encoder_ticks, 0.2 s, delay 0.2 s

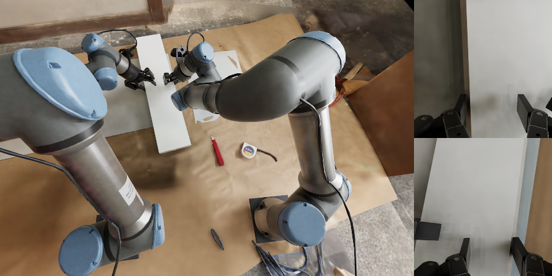R joints -57 -136 -93 -10 109 22, 675 84 54, 23 54 -81, 33 -83 -45, 48. L joints -78 -125 -98 -47 66 1, 662 190 51, 7 -41 -91, 17 -89 41, 59. Camera 85 -14 807, 34 -7 -94, -10 -99 4
1401,502,988,1932,3291,2294,48,1160,622,929,1512,2794,2056,59

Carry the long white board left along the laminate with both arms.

1404,524,991,1915,3295,2295,48,1159,642,936,1489,2791,2057,58
